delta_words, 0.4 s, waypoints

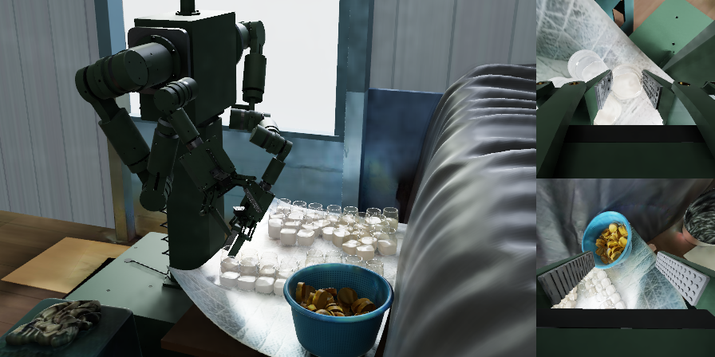R -51 608 1356, 53 83 -18, -75 36 -56, 85. L -115 847 1700, -48 86 -19, -38 0 93, 44. Camera 931, 0 34 94, 100 0 0

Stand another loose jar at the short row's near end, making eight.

L down 2 away 1 tipaway 0 open 12
